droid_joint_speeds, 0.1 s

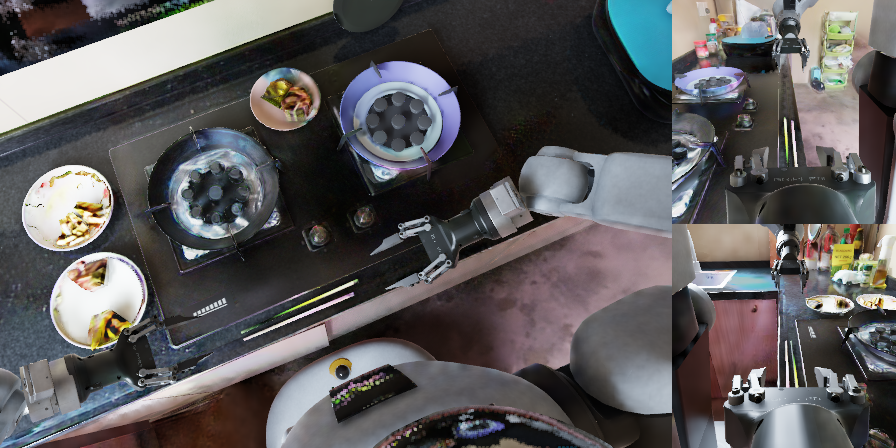R joints -26 5 -54 118 42 17 -41, 234 -117 126, 1 91 -42, 100 -2 -1, 59. L joints 51 2 30 -107 -51 -28 53, 252 192 126, -2 -91 -42, -100 1 1, 59. Camera 112 21 952, 26 -11 -96, -40 -92 0

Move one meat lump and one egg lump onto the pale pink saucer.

[0.00, 0.02, 0.00, 0.01, 0.00, -0.02, 0.02, 0.41, -0.01, -0.03, -0.01, 0.00, 0.01, 0.02, 0.00, 0.41]
